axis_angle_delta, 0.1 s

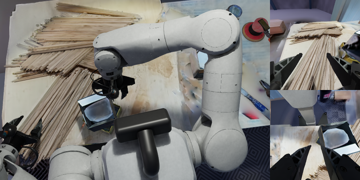R 244 48 225, -31 0 -95, 9 100 -3, 35. L 250 413 164, 76 -28 -59, -34 -94 0, 82. Camera -2 29 1095, 29 -6 -95, -21 -98 0

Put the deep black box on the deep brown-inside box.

right position: -0.1 1.0 0.1; rotation: -0.02 -0.28 0.96 3.9; gripper: 3.4
